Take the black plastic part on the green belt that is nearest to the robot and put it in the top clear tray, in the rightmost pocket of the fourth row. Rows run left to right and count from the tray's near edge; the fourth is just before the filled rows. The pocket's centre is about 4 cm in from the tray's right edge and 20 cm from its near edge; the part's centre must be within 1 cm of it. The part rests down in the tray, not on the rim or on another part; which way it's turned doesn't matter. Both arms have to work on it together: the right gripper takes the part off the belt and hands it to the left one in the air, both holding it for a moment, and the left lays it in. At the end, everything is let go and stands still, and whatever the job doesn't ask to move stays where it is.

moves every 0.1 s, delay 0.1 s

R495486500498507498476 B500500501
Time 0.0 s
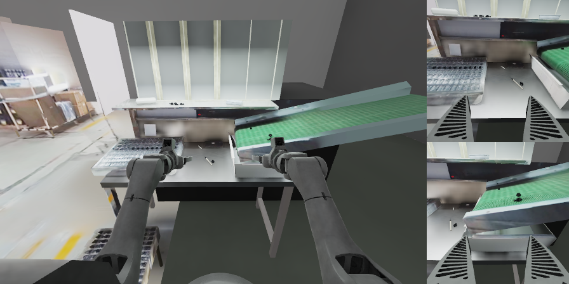C527 R560620439502546589600499498119e544593285 L449621440502548588600499498118e434595284 E500527

R490472500496513496476
R468458503494518495466
R458455503493523493477
R447466504494517496466
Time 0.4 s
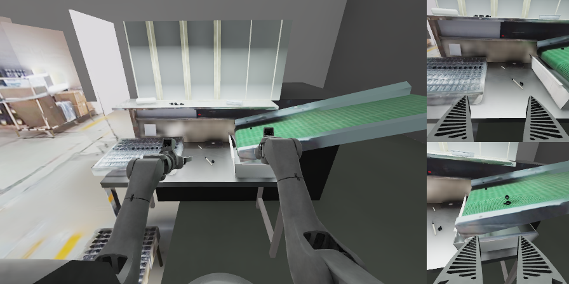C527 R556609438533552579594487470068e530582292 L449621440502548588600499498118e434595284 E500527

R451481505496512498477e476459522
R478490504499507498491
R496492503
R501496501
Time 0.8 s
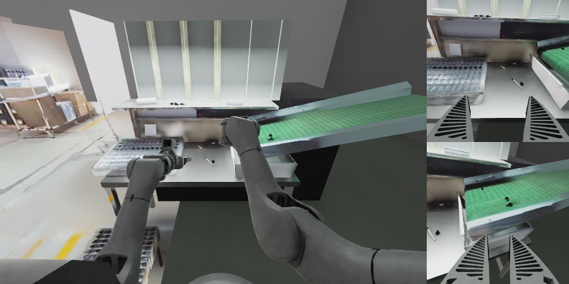C527 R544604439542554573590484461043e519569298 L449621440502548588600499498118e434595284 E500527

R500498501
R500498501
R500498501
hold
hold
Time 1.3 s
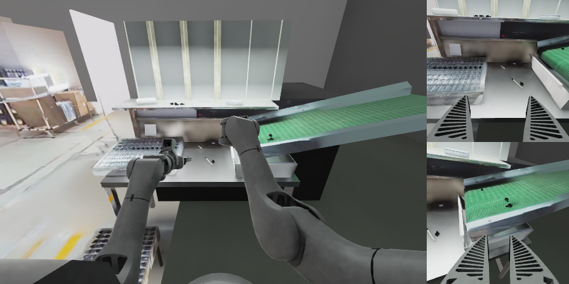C527 R543604439542553573590484460043e519569299 L449621440502548588600499498118e434595285 E500527

B505502496
B509503493
B514505489
B517507488
B519508487
B520508487
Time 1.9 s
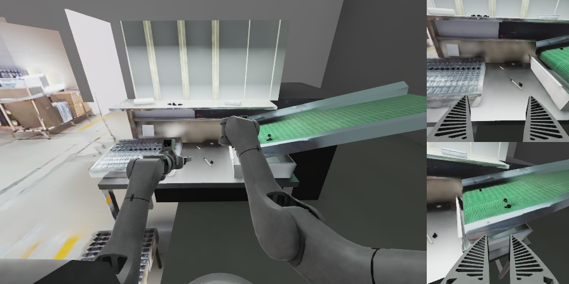C527 R550603441542553573590484460043e525568300 L456620442502548588600499498118e441594287 E500527

B520509487
B520509487
B520509487
B519509487
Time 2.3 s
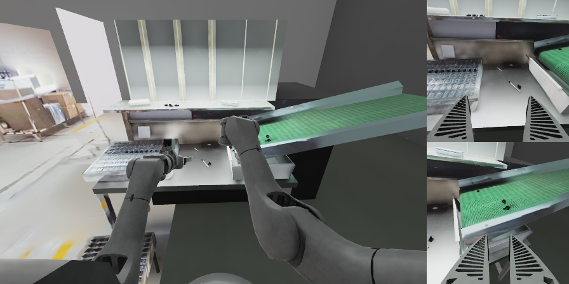C527 R550600437544553573589484458043e523566297 L456618440504548588600499496118e438592285 E500527

B519509487
B519509487
B519509487
B519509488
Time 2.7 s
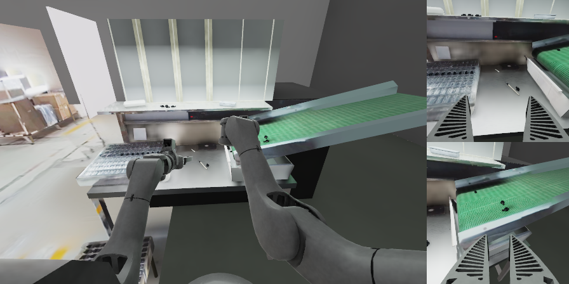C527 R552601443543553573590484460043e526567302 L458619445503548588600499497118e441593289 E500527

B520509488
B520508487
B520508487
B519509487
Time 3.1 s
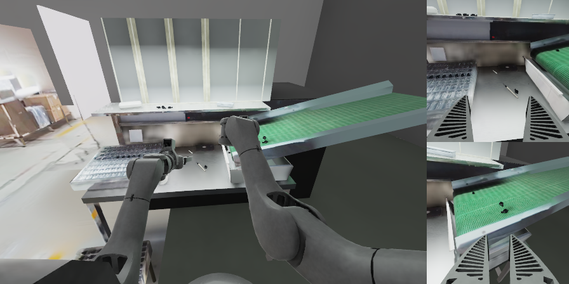C527 R551600443543553573590484459043e525566302 L457617445503548588600499497118e440592289 E500527

B519509487
B519509487
B519509487
B519509487
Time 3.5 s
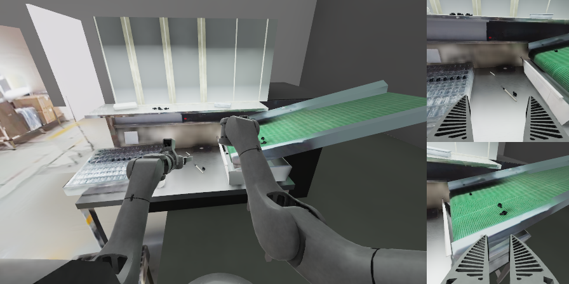C527 R550602439542553573590484460043e525568299 L456619441502548588600499498118e441593285 E500527

B519509487
B519509487
B520509487
B520509488
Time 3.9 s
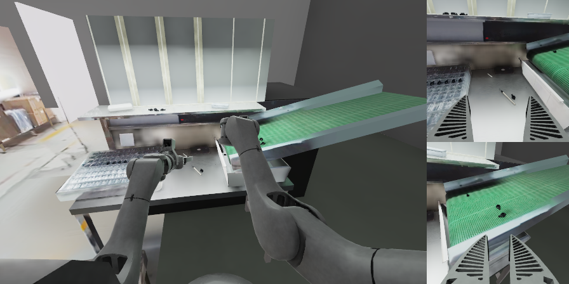C527 R549605438542553573590484460043e524571297 L455622439502548588600499498118e439596284 E500527

B520509488
B519509487
B519509487
B519509487
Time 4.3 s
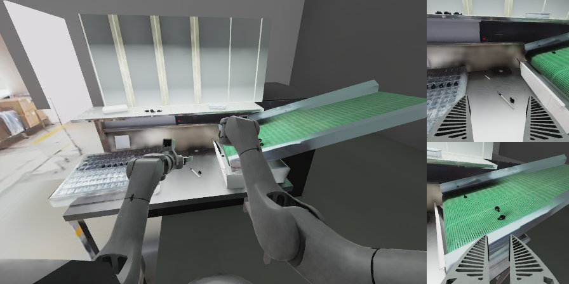C527 R551603440542553573590484460043e526568299 L457620441502548588600499498118e442594285 E500527

B519509487
B519509487
B519509487
B519509487
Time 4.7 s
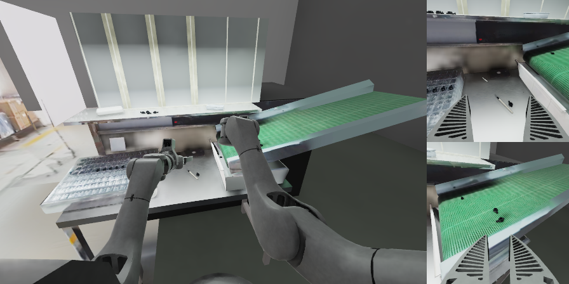C527 R553601439542553574590484461043e529567299 L459619440502548588600499498118e444593284 E500527

B519509487
B519509487
B519509487
B519508488
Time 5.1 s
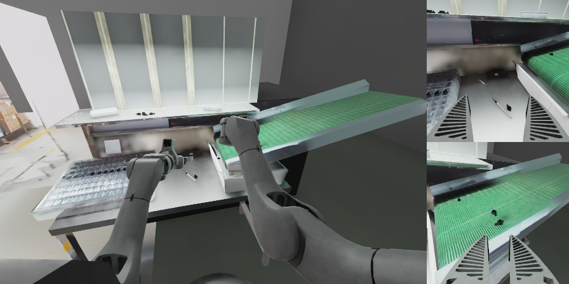C527 R552603439542553573590484460043e527569299 L458620441502548588600499498118e442595285 E500527

B519508488
B519509487
B519509487
B519509487
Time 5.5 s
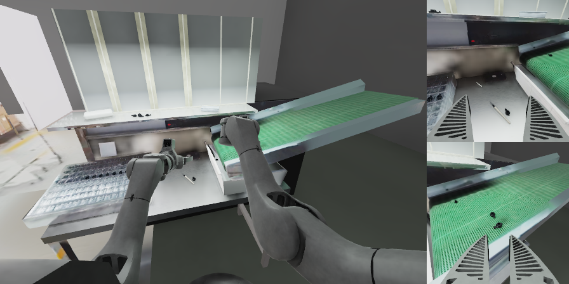C527 R550603440542553573590484460043e524568299 L456620442503548588600499497118e440594286 E500527

B519509487
B519509487
B519509487
B519509487
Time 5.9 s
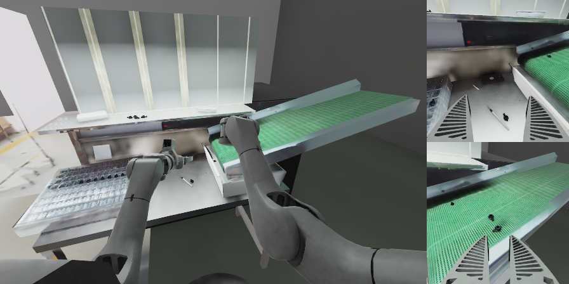C526 R549605440543553573590484459043e522571300 L455622443504548588600499496118e437597288 E500527

B519509487
B519509487
B519509487
B519509488
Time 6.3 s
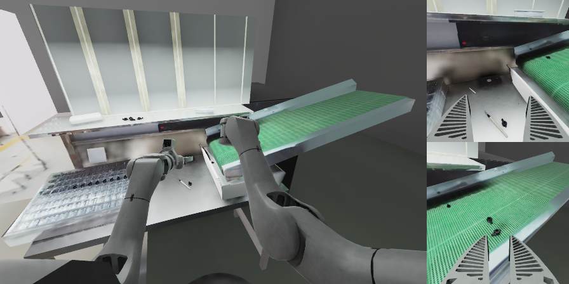C527 R549601443542553574590484461043e526567302 L455618443502548588600499498118e441592288 E500527

B519509487
B519509487
B519509487
B519509487
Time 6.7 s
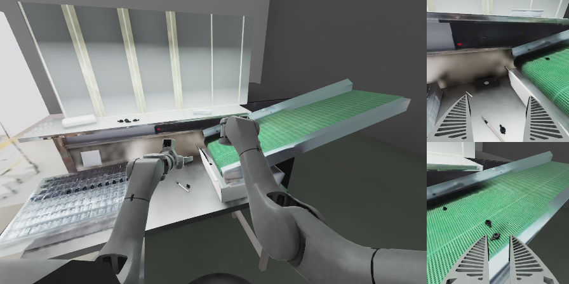C527 R550603440543553573590484459043e524569300 L456620443503548588600499497118e439595287 E500527

B514507491
B510505495
B505504497
hold
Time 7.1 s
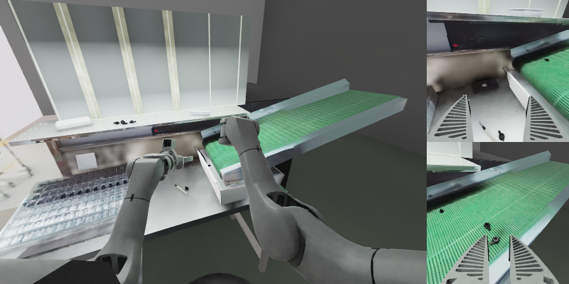C526 R548600441542553573590484460043e524565301 L454617443502548588600499498118e439591287 E500527

hold
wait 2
R503503509497500502494
R506507518493501503494
R507512522492502503490
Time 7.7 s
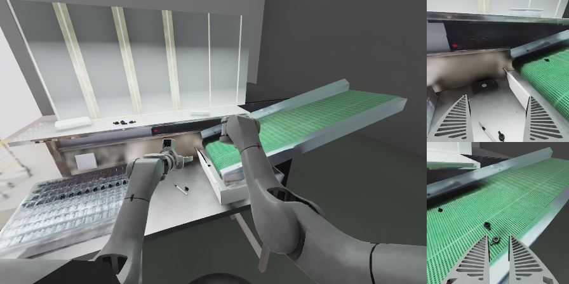C527 R551605442542558570590484460038e525562303 L455619441503548588600499497118e439593285 E500527

R506514523492502504493
R506512515495501502500
R505506508
R502509502e507507501
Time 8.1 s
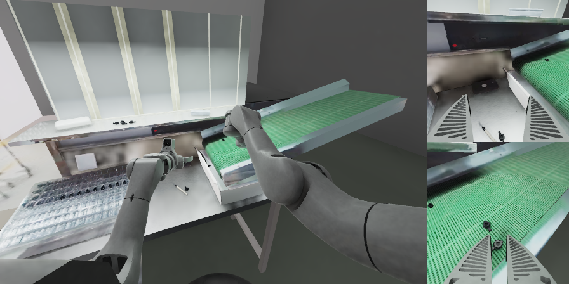C527 R553611447541565564590483459031e529551312 L455619441503548588600499497118e439593285 E500527

R502509500e507508500
R507508499
R502505499
R500503500
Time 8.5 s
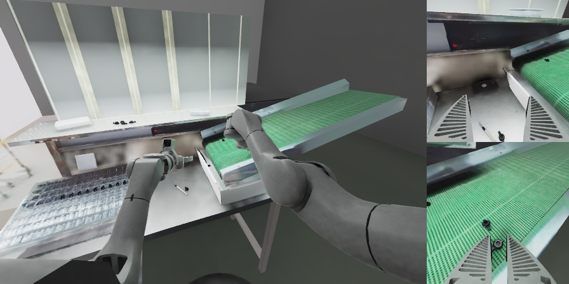C527 R554613448541565564590483459031e530552313 L455619441503548588600499497118e439593285 E500527

R500502500
hold
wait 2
R499500500500499501495
R499500500500500501495
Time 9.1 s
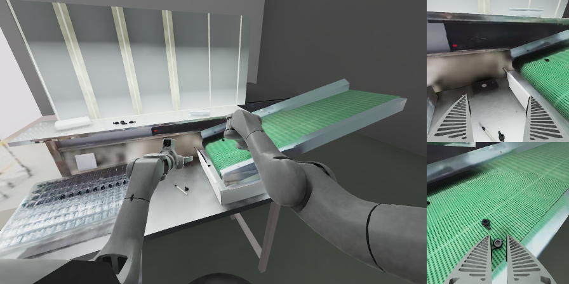C527 R554613448541564565590484459028e530553313 L455619441503548588600499497118e439593285 E500527

R500502499500500500492
R500501499500500500492
R500499500500500500492
R500500500500500500492
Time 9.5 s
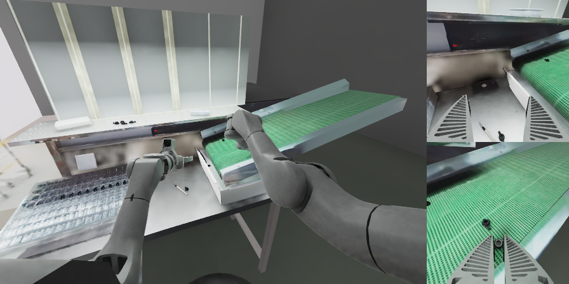C527 R554613448541565564590484459018e530553313 L455619441503548588600499497118e439593285 E500527

R500500500500500500492
R500500500500500500495
R500500500500500500506
hold
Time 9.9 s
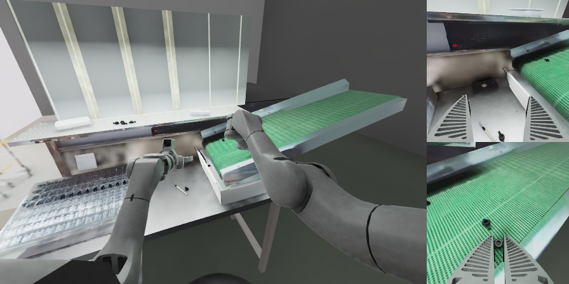C527 R554613448541565564590484459018e530553312 L455619441503548588600499497118e439593285 E500527

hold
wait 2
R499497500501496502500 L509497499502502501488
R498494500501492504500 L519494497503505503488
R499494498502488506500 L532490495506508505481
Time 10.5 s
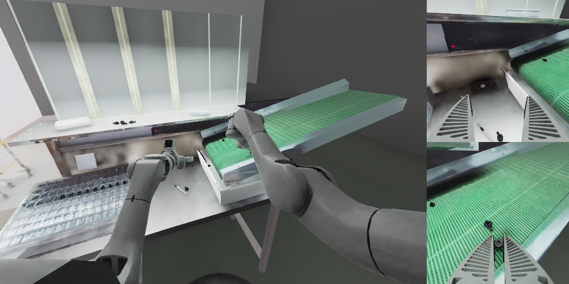C527 R552611448535565568593487465018e533558311 L460618440505546589600501493106e438594284 E500527

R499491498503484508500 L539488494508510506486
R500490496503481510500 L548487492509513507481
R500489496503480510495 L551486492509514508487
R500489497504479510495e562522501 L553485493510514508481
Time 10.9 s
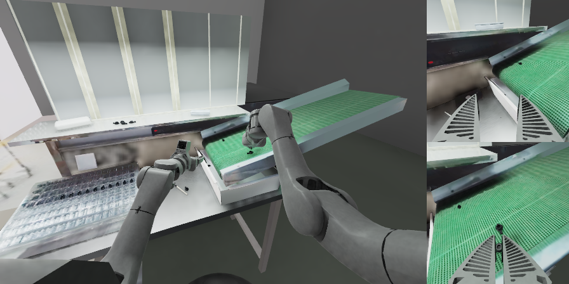C527 R548606448504564577600504491009e542568309 L480613437518536591596512476077e437595281 E500527

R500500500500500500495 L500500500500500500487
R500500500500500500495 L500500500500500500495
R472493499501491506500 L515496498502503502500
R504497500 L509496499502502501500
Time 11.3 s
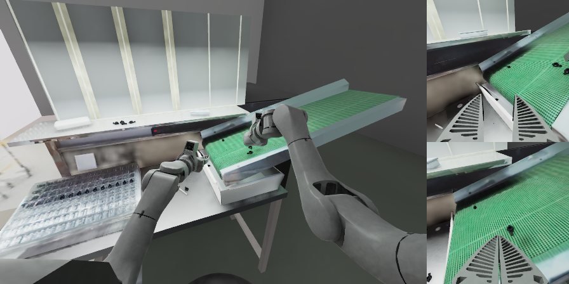C527 R544604448493562578600510501000e550571309 L487611436522534592595515472063e436595281 E500527

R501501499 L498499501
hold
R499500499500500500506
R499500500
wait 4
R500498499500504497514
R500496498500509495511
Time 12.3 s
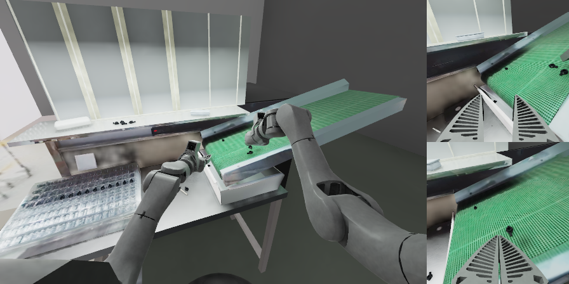C527 R545604448497563578600507498004e548571308 L486611437522533592595516472063e436595281 E500527

R498500495499515492518
R499504494499519489512
R494506496499518490518e463481496
R494505499499517491513e470475501
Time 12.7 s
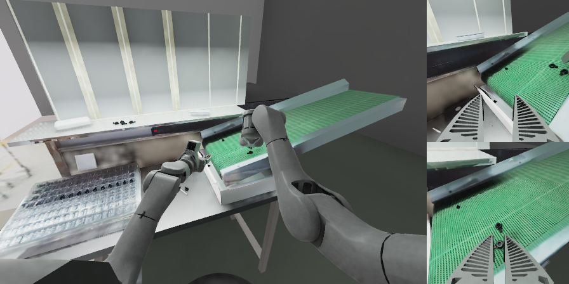C527 R547606445526563574596492473027e535566307 L486611437522533592595516472063e436595281 E500527

R497503500500513493518
R496501501500509494513
R500499501500505497507
R500496502
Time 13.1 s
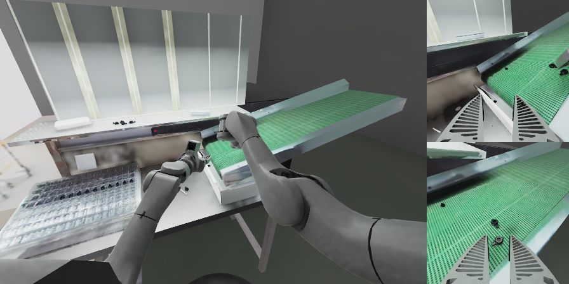C527 R545608445541561568590483461044e528559308 L486611437522533592595516472063e436595281 E500527

R503497502
R503498501
R503498501
R503498501
R502499501
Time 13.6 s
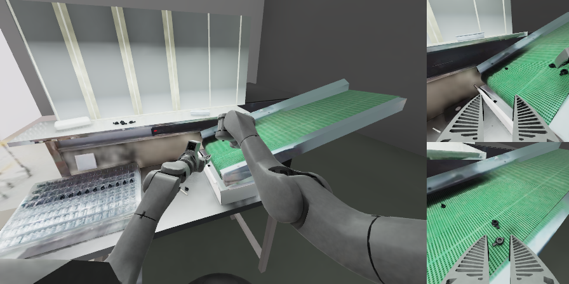C527 R546608445541561568590483460044e528558308 L486611437522533592595516472063e436595281 E500527

hold
hold
hold
R503500503501500500495
R505501507501500500495
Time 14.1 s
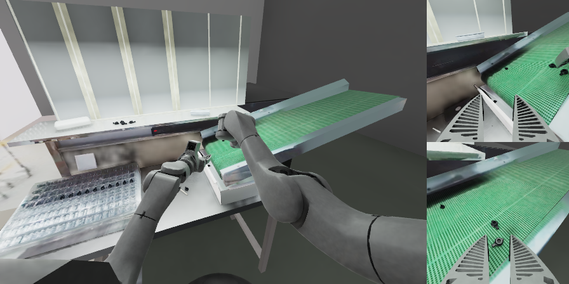C527 R546607446541560568590484460042e528558309 L486611437521533592595516472063e436595281 E500527

R506505508501500499492
R506506508501500499492
R505510505501500499494
R504512503
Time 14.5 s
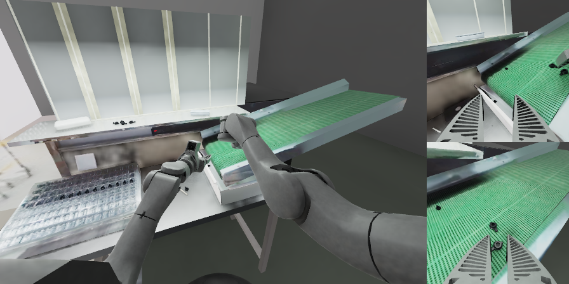C527 R549610448542559569590484459031e529557310 L486611437521533592595516472063e436595281 E500527

R502512501
R501511500
R500507500
R500505499
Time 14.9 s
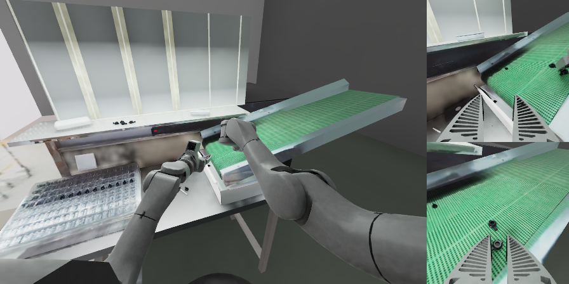C527 R550614449542559569590484459031e530558310 L486611437521533592595516472063e436595281 E500527

R500503499
hold
hold
hold
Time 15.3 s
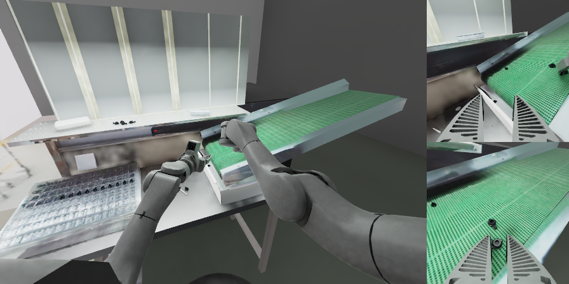C527 R550614449542559569590484459031e530559310 L486611437521533592595516472063e436595281 E500527

hold
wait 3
R500500500500500500495
R500500500500500500495
R500500500500500500492
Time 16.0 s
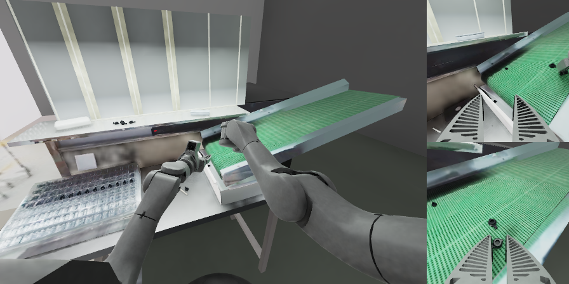C527 R550614449542559569590483459026e530559310 L486611437521533592595516472063e436595281 E500527

R500500500500500500492
R500500500500500500492
R500500500500500500492
R500500500500500500495
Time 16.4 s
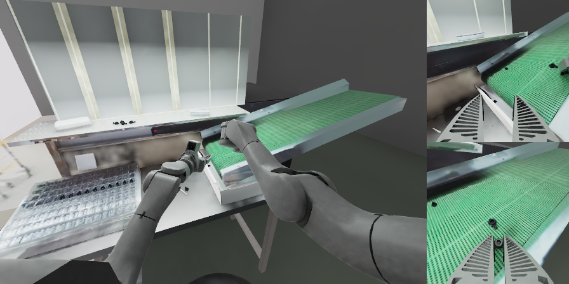C527 R550614449542559569590483459018e530559310 L486611437521533592595516472063e436595281 E500527

R500500500500500500495
R500500500500500500506
hold
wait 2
R499498500500496502500 L506498499501502501479
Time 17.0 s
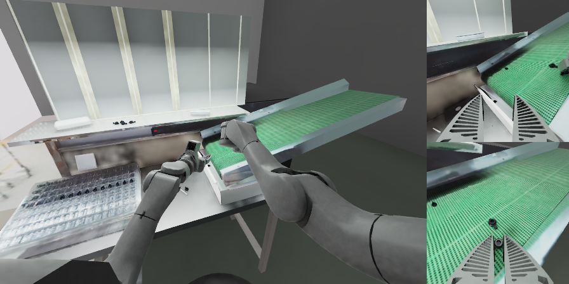C527 R550614449542559569590483459018e531561309 L486611437521533592595516472063e436595281 E500527

R498495500501492504500 L511496498502503502479
R498494499502487507500 L521494496503506503492
R498494498502484509500 L527492495504508503500
R501491496503481510500 L530489496505509504500
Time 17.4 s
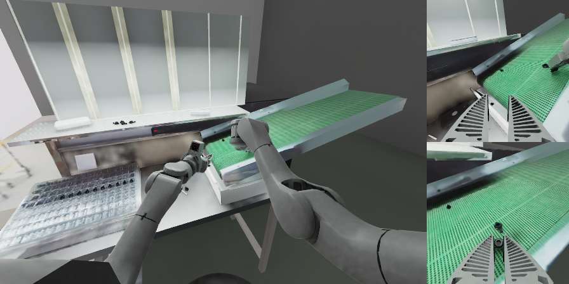C527 R547611450523559577597494476018e539569306 L493609435527530591592520466041e435594281 E500527

R499489496504479511500 L533489496505509505500
R502489496504478511500 L534489497505509505500
R502489497503478511500e565511500 L534488499506510504500
R503489497503479510500 L534488501506510505500
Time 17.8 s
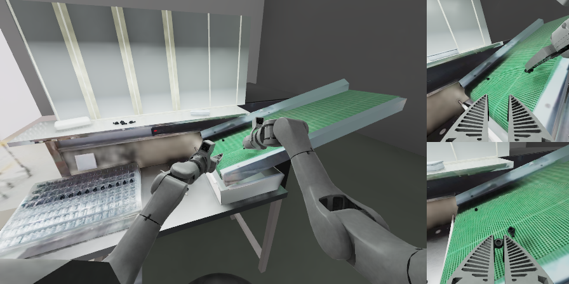C527 R542606448484556581599513510018e559578304 L507605433537526589585529456041e433593284 E500527

R503486500505480510500 L534489502505509505500
R500487500505480511500 L534490506505509505500
R498489499505479511500 L534491508506510505500
R498491500504482510500 L527493511506509504500
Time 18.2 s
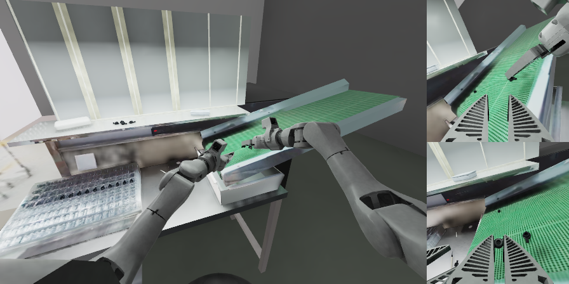C527 R538603446449545573586527543018e577575305 L522603434547522585576538448041e434590290 E500527

R500492502504486508500 L521495513505507503500
R500493503503490506500 L515496512503505503500
R500494504503493504500 L512496510502504502500
R500494504502496502500 L508496506
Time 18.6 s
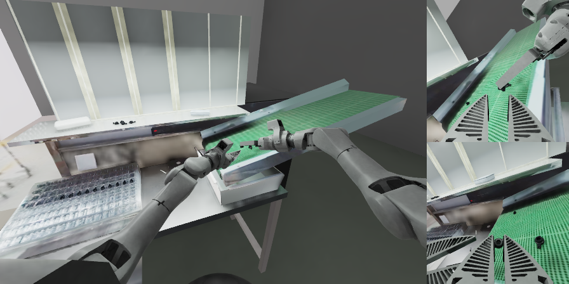C527 R537603446434537565575533558018e582570308 L528603439553520583571544444041e434586296 E500527

R500494503 L504497502
R499495502 L504497500
R498497501 L504498499
R498496501 L504498499
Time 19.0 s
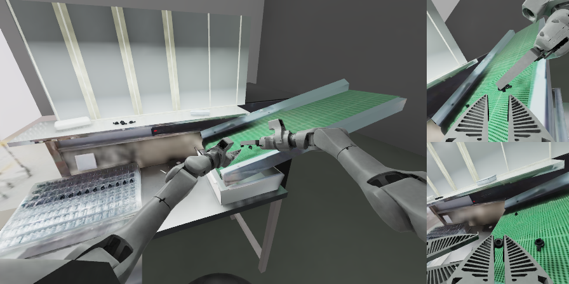C527 R537602446433537564574533558018e582568310 L528602440553520583570544444041e435585297 E500527

R498497501 L504498499
R499497501 L502498499
R499498501
hold
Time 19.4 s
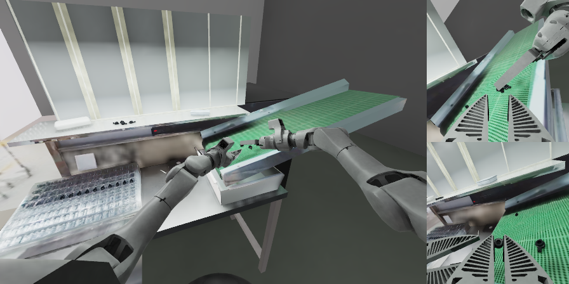C527 R537601446433537564574533559018e582568310 L529602439553520582570544444041e435585298 E500527

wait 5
L504502505
L507503510
L510501515500499500495
L510500518501499500495
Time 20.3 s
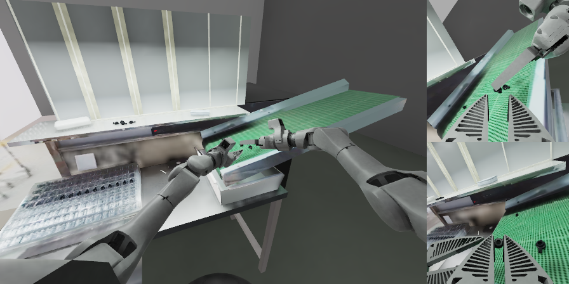C527 R537601446433536564574533559018e582568310 L531604442553521582570544443039e437583300 E500527

L510499516501500500492
L508499514501500500495
L506498510
L504498508
